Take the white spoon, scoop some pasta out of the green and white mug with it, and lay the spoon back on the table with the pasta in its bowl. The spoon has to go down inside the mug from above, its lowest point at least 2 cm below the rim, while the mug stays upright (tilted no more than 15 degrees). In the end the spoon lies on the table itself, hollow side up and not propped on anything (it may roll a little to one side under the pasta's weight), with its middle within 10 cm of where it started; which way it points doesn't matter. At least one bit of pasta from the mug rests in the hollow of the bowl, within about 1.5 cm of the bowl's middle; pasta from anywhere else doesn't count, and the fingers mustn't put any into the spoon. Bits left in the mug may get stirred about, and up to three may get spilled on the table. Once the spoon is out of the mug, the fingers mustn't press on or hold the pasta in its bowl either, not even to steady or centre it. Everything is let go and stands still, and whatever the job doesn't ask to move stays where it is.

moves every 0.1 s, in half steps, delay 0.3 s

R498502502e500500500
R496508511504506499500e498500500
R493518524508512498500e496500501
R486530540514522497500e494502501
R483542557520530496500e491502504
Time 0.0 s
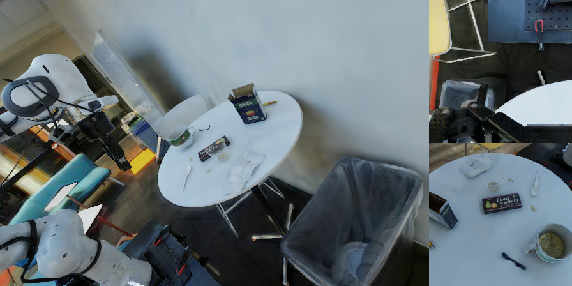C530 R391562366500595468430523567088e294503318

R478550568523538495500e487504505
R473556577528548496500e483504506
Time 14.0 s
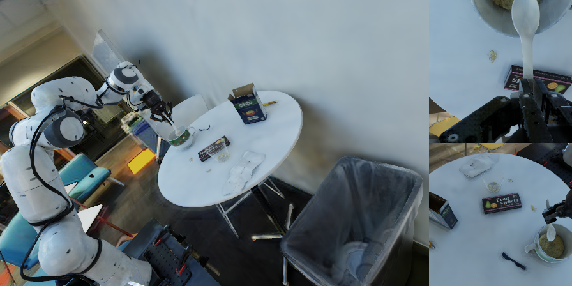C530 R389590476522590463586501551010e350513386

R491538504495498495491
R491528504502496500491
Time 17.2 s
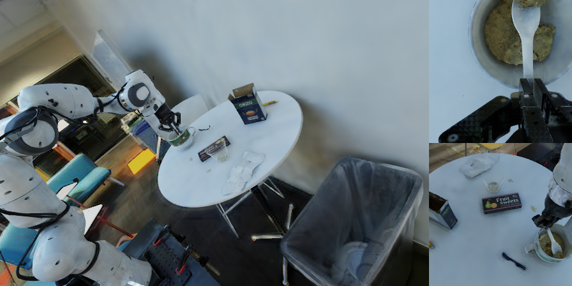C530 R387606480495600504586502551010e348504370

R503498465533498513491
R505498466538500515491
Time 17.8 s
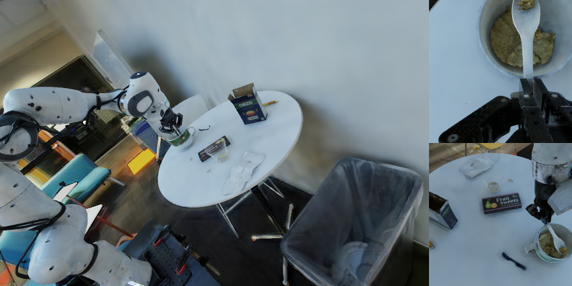C530 R388604476479594526585504553010e343500364

R518496470533504509491
R519494472528504506491
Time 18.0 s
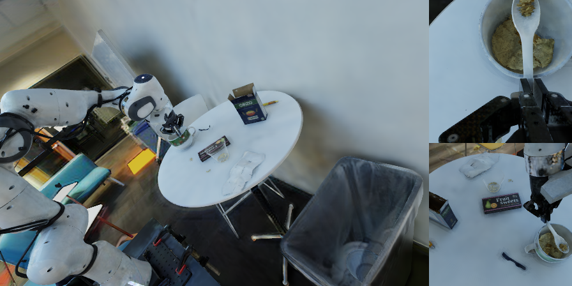C530 R388604475471588538584504553010e342499362

R511494473519504502491
R506494472513502501491
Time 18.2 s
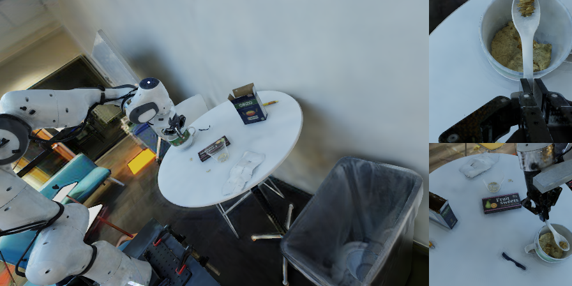C530 R389604475468584544584504553010e342499361

R504490471511502502491
R506488470511502502491
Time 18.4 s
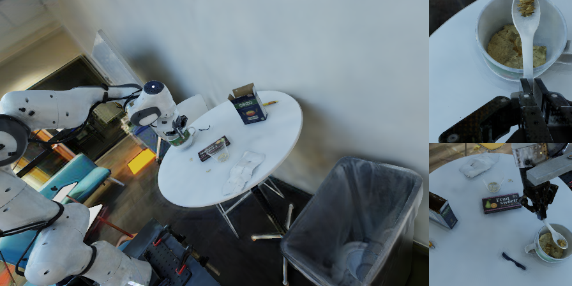C530 R391604474466580550585502553010e342499360

R506492470508502500491
R502494473
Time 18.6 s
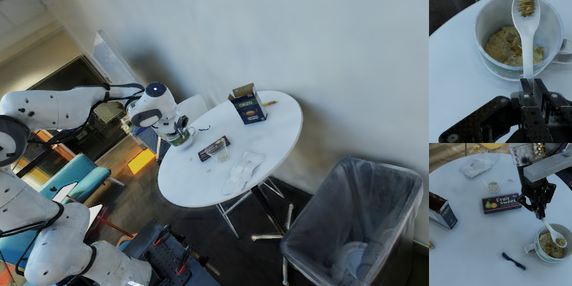C530 R392604473466578553585502553010e342499360

R499496476
R495498478
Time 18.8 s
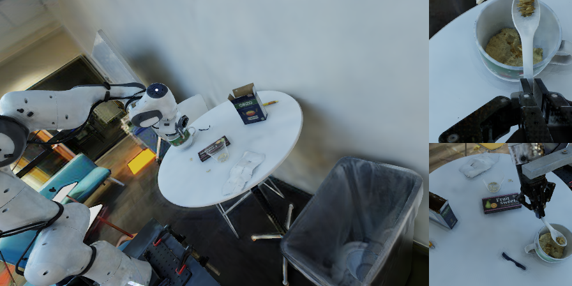C530 R392603473465576554585502553010e342499360

R495498478
R497498478
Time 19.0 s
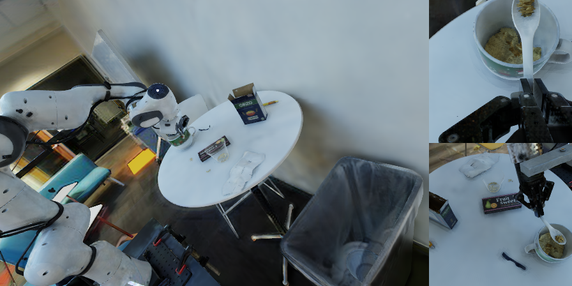C530 R393603472464575555585502553010e342499359

R498498480
R497498486
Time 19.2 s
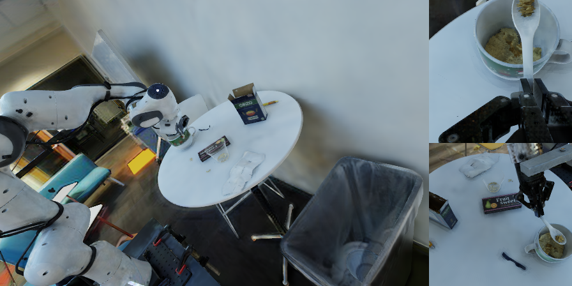C530 R393603472464575555585501553010e342498359

R497498495
hold
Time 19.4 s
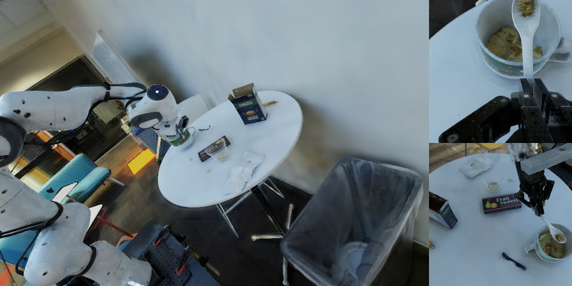C530 R393603470465575556585501552010e341498359

hold
R499502506
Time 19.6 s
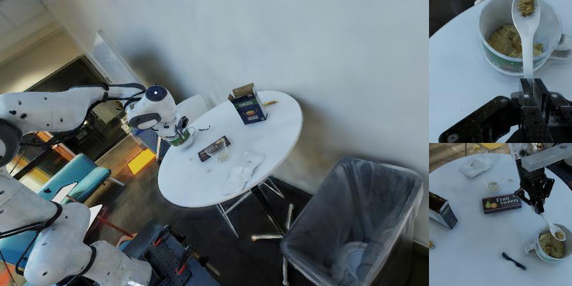C530 R393602469466575556585500552010e339498358

R501502506
R501502506
